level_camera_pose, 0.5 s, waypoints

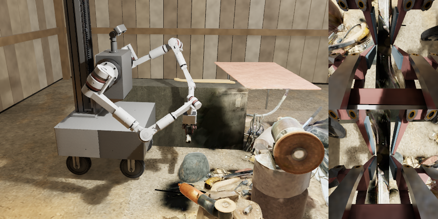R 166 807 1760, 4 90 43, 99 1 -11, 28. L 169 806 1790, -6 90 -42, -99 -1 11, 37. Camera 1114, 0 34 94, 100 0 0
R541702690504590543599501489028 L542702697494590458401499511037

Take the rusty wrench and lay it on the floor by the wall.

R541702690504590543599501489000 L542702698495591458401499510048
